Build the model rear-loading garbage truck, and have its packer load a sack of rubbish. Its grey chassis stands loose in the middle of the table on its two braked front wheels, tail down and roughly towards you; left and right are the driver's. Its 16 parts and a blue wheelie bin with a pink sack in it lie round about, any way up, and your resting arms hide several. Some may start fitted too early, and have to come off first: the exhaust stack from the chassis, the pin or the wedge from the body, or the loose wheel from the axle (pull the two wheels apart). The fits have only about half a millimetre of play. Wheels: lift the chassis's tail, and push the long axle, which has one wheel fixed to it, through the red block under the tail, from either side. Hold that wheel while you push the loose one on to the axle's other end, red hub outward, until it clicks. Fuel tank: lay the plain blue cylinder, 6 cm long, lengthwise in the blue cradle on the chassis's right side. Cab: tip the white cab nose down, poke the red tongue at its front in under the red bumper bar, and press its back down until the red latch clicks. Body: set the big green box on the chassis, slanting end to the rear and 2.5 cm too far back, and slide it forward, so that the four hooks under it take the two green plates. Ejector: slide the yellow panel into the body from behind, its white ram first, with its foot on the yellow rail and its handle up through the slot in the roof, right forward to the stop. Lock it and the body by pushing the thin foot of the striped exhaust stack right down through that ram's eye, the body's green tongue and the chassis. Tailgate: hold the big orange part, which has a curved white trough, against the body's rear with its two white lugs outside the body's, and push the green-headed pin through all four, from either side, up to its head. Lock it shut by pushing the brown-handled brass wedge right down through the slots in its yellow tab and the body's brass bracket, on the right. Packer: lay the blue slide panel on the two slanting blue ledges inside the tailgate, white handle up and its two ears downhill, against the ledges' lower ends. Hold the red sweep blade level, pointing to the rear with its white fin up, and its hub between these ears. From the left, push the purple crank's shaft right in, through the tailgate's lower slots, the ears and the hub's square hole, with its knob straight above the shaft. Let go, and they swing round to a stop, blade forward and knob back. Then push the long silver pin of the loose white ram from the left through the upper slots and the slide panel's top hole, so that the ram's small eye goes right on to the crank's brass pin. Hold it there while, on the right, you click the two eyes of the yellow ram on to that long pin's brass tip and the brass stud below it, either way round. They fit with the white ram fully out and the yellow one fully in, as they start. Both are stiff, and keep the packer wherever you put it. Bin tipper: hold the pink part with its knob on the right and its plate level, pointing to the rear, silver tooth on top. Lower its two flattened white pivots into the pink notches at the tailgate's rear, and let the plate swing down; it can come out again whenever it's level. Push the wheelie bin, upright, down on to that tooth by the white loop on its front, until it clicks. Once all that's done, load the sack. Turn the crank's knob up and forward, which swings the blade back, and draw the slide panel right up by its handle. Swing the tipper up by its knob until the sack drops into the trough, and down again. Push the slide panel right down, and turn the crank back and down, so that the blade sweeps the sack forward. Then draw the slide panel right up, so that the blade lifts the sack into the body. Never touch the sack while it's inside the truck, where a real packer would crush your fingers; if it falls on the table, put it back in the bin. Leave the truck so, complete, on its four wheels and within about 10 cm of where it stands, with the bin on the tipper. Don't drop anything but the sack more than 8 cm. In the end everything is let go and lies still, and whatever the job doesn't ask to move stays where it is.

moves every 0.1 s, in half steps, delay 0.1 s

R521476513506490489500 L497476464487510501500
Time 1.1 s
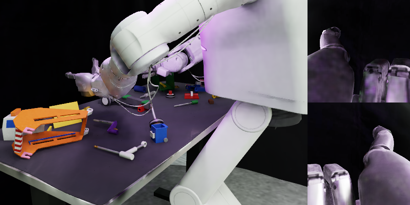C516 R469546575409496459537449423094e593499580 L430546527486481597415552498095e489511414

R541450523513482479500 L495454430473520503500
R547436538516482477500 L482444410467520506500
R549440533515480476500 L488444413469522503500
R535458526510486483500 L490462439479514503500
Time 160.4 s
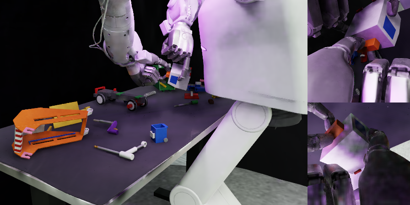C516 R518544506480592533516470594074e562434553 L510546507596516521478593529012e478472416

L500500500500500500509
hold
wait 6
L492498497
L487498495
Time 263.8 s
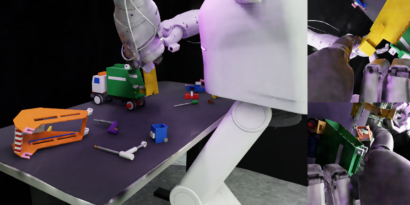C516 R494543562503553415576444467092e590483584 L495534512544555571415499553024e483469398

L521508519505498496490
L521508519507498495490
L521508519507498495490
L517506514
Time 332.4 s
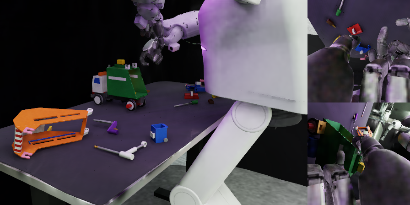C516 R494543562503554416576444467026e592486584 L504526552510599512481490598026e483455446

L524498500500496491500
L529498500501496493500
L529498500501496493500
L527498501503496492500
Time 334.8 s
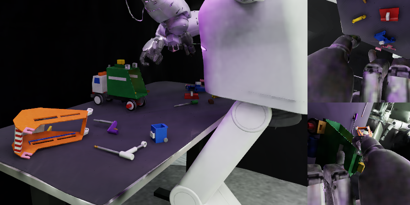C516 R494543562503554416576444467026e592486584 L535534552539590521461496592026e483466451

L507524501
L504526500501498497500
L504526500500498496500
L504528500500498496500e506502513
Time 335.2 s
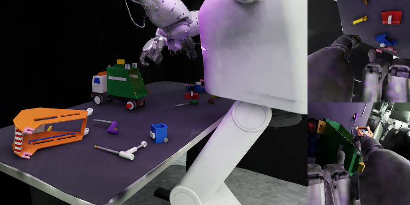C516 R494543562503554416576444467026e592486584 L537539552541589521460497592026e483469453

L507528501e506500515
L505524502501498497500
L504520500
L502522499
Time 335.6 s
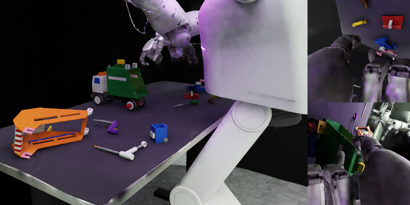C516 R494543562503554416576444467026e592486584 L538544552543588522459497591026e484471455

L500526500499498498500
L498526501
L498526501e505506511
L501528502502498499500e505506511
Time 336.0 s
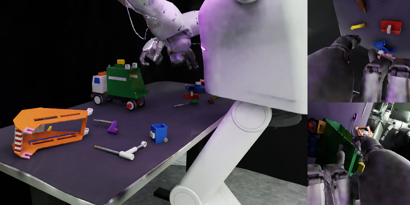C516 R494543562503554416576444467026e592486584 L538550551544587522458498591026e484474456

L501528502
L500528500
L498520501499500498500
L500522500
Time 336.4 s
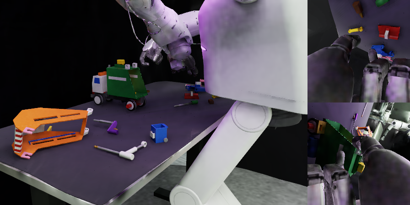C516 R494543562503554416576444467026e592486584 L538555552544587523458498591026e485477458

L500526500501498497500
L500528500
L498528501
L498528501
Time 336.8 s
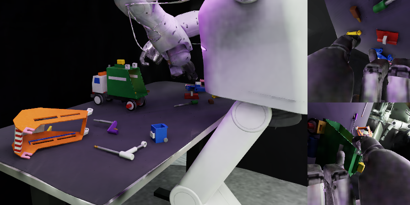C516 R494543562503554416576444467026e592486584 L538561552545586523457498590026e486481458

L500528500499498498500
L500526500
L500520500
L500518500501500497500
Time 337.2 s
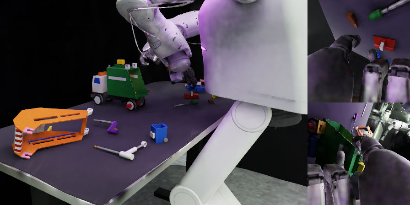C516 R494543562503554416576444467026e592486584 L538567551546586523456499590026e487484459

L499520503
L498520501
L500516500
L500514500e501522493
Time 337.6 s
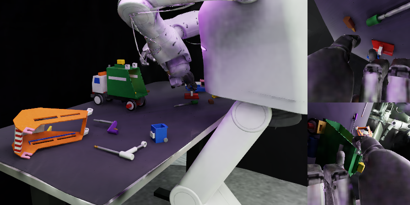C516 R494543562503554416576444467026e592486584 L538571552547585524456499590026e487488459

L498512501e500522491
L498512501499498498500
L498510501
L498510501
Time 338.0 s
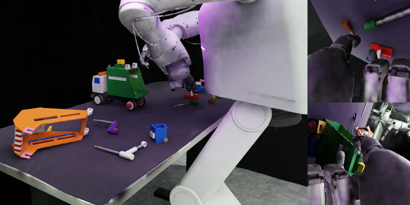C516 R494543562503554416576444467026e592486584 L538573551547585524456500590026e488491459

L498508501
L500508500
L498508501
L498506501
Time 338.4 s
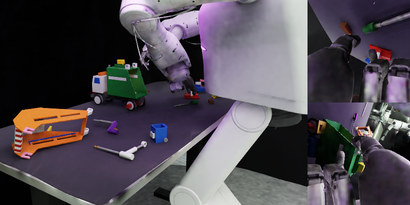C516 R494543562503554416576444467026e592486584 L538575551547585524456500590026e488492459

L501506502e500516491
L501506502502498499500e500518491
L497508499
L496508500
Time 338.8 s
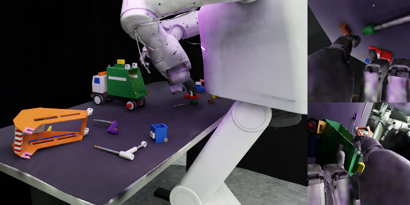C516 R494543562503554416576444467026e592486584 L539577552548584524455499589026e489495458

L498508501
L498506501
L498506501
L498504501
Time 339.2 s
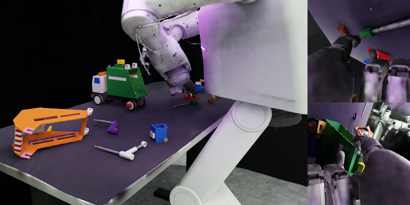C516 R494543562503554416576444467026e592486584 L538578552548584525455499589026e489496458

hold
Le499508494
Le499508494
hold
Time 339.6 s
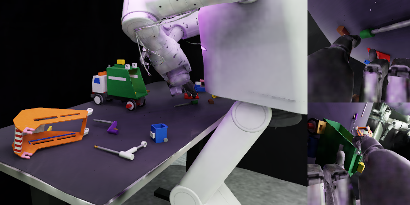C516 R494543562503554416576444467026e592486584 L538578552548584525455499589026e489497458

hold
hold
hold
hold
hold
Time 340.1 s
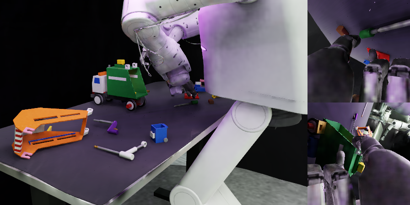C516 R494543562503554416576444467026e592486584 L538578552548584525455499589026e489497457

L503502501500500500511
L503506503500500500511
L505506502500500500506
L505506502
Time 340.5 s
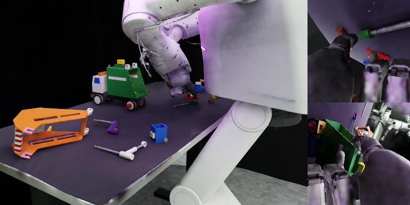C516 R494543562503554416576444467026e592486584 L539579552548584525455499589036e489497458

L505506502
L503504501
L503502501
L504504500e502514495
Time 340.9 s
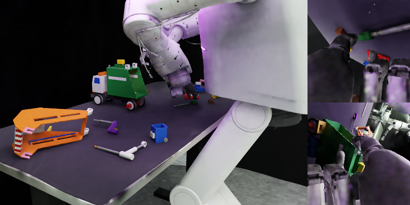C516 R494543562503554416576444467026e592486584 L539580552547584525455499589036e490499458

L505506502e504518494
L503508501
L505506502
L504502500
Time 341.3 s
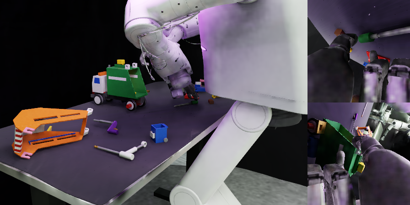C516 R494543562503554416576444467026e592486584 L540581553547584525455499589036e491501458

L503504501
L503506503
L505506502
L505506502
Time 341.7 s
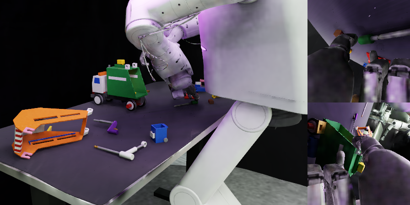C516 R494543562503554416576444467026e592486584 L541582553547585525455499589036e491502458

L505506502e504516494
L504502500e502514490
L502504499
L503506501
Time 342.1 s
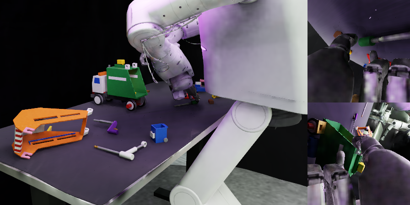C516 R494543562503554416576444467026e592486584 L541583553547584525455499589036e492504458

L505506502
L505506502
L503504501
hold
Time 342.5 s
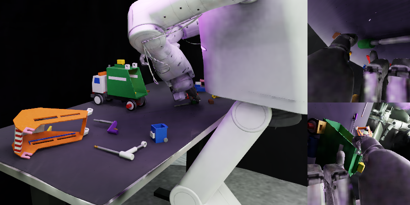C516 R494543562503554416576444467026e592486584 L542585553547585525455499589036e493505458

L503500501
L503502501e503512492
L503504501e503514492
L502506499
L503504501
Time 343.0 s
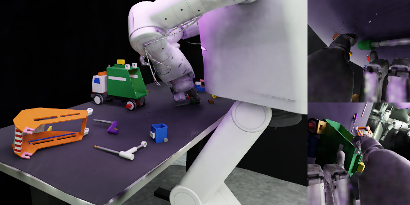C516 R494543562503554416576444467026e592486584 L542585553548584525455499589036e493506457

L503504503
L503504503
L503504503
L503504501
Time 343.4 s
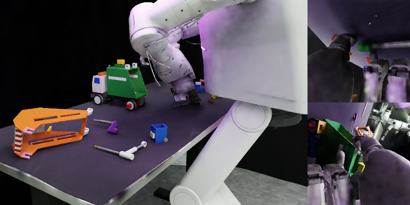C516 R494543562503554416576444467026e592486584 L543586554547584525455499589036e494507458

hold
Le503510492
L500500500
hold
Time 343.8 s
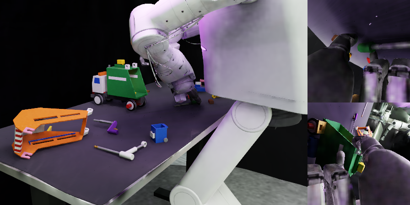C516 R494543562503554416576444467026e592486584 L543586554548584525455499589036e494508457

hold
hold
L500500500500500500462
L500500500500500500462
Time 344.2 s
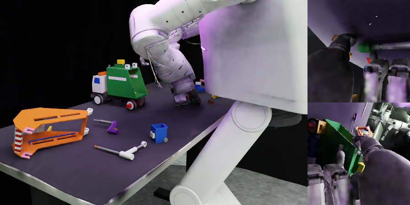C516 R494543562503554416576444467026e592486584 L543586554548584525455499589014e494508457

L498500501500500500488
L500500500500500500488
L500500500500500500488
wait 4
L500480500
L500462500
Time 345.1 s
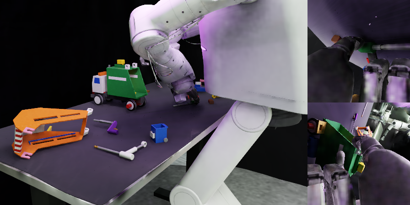C516 R494543562503554416576444467026e592486584 L543585554548584524455500589014e493507456

L494470492
L489486481500502500490
L485492476
L485492476500502500490
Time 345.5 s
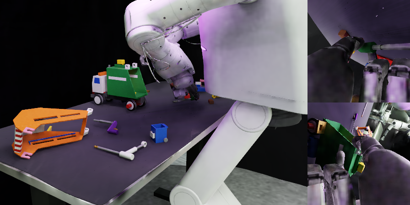C516 R494543562503554416576444467026e592486584 L541581550548584524456500590014e490504453

L488492477500504500490
L489494481
L489498481
L488500477503502501490
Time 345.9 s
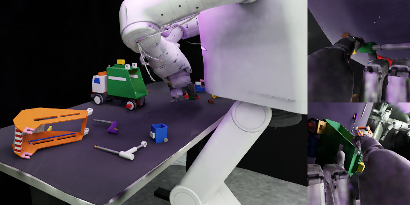C516 R494543562503554416576444467026e592486584 L539580546548584523457500590014e488502449

L487500475
L487500475500502500490
L487500475
L487502475500504500490
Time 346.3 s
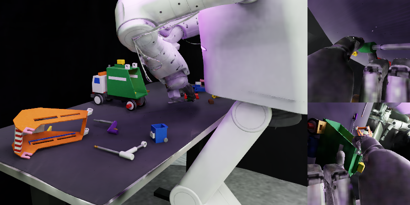C516 R494543562503554416576444467026e592486584 L537580540549584522459499591014e486501445

L487502475
L491500484
L491500484
L490500478500504500490
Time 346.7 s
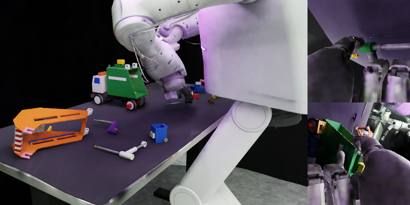C516 R494543562503554416576444467026e592486584 L535580536549584522460499592014e484500441

L488500477
L488500477
L487502475502502499490
L487502475
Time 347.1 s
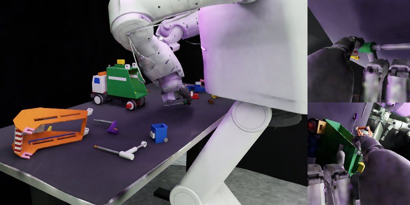C516 R494543562503554416576444467026e592486584 L532581531550584521463499593014e483499437

L487500475500504500490
L491500484
L491500484
L490500478
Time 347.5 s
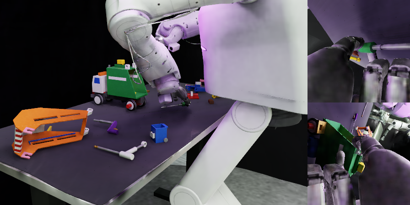C516 R494543562503554416576444467026e592486584 L530581526550584520464500593014e482497433

L487502475500502500490
L487502475
L487500475500504500490
L488500477
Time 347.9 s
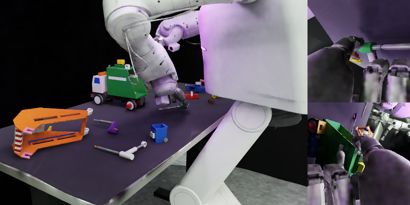C516 R494543562503554416576444467026e592486584 L527581521551584518466500594014e481496430

L488500479
L491500484
L492500486502502499490
L491500484
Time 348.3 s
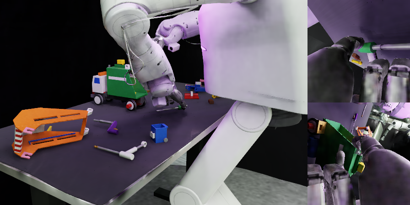C516 R494543562503554416576444467026e592486584 L526582517551584518467500594014e480495426

L491500484500502500490
L494500485
L494500487
L493500490
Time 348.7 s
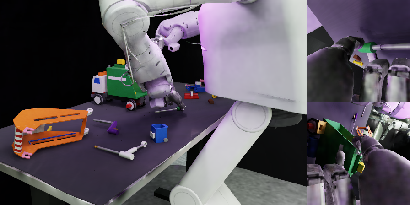C516 R494543562503554416576444467026e592486584 L524582514551584517468500595014e480494424

L494500492500502500490
L496500491
L494500492
L495500493
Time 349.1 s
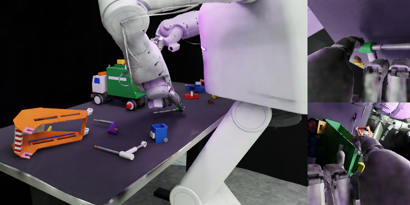C516 R494543562503554416576444467026e592486584 L523582512552584517469500595014e480494422

L498498495503502501490
L498498495
L498500495
L498500495
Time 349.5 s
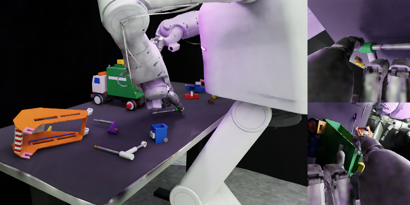C516 R494543562503554416576444467026e592486584 L522582510551584517470499595014e480493421

L497500493
L495500493
L496498495
L498498495500502500490
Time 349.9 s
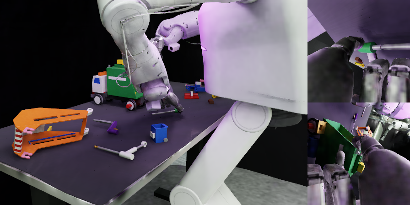C516 R494543562503554416576444467026e592486584 L521582509551584517470499595014e480493420

L498500495
L496500495
hold
hold
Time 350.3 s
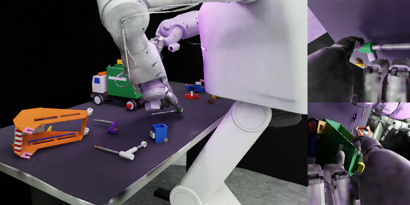C516 R494543562503554416576444467026e592486584 L521582508552584517470499596014e480493419

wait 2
L502502499
L502506499
L503508501500498500490
L503508501
L502508499500498500490
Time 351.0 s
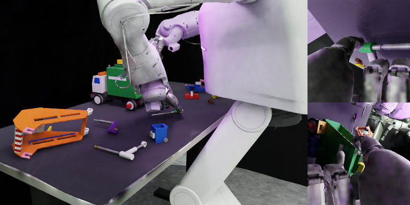C516 R494543562503554416576444467026e592486584 L521584508551584517470499595014e480493420

L500506500501496502490
L500506500
L502506499
L503504501
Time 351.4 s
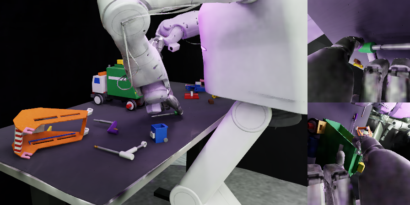C516 R494543562503554416576444467026e592486584 L521585508550584518468499595014e480494420

L501504502
L500504500
hold
L500502500
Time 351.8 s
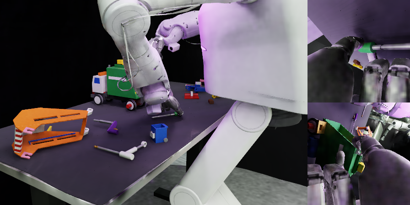C516 R494543562503554416576444467026e592486584 L521586508550585518468499595014e480495420

L500506500
L502506499
hold
hold
hold
